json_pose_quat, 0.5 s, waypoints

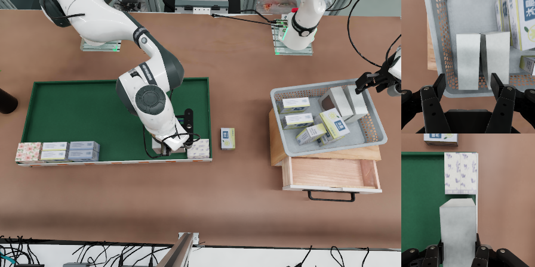R 639 -78 228, 0 1 -100, 100 5 0, 41. L 483 591 367, 0 0 -100, 10 -99 0, 68. Camera 880 48 1071, -32 -1 -95, -2 100 0
{"right": {"position": [0.639, -0.078, 0.228], "rotation": [0.005, -0.690, -0.724, -0.005], "gripper": 0.041}, "left": {"position": [0.483, 0.591, 0.367], "rotation": [0.001, -0.999, -0.051, 0.000], "gripper": 0.068}}

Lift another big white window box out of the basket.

{"right": {"position": [0.636, -0.078, 0.220], "rotation": [0.006, -0.690, -0.724, 0.001], "gripper": 0.001}, "left": {"position": [0.486, 0.591, 0.365], "rotation": [0.001, -0.999, -0.051, 0.002]}}
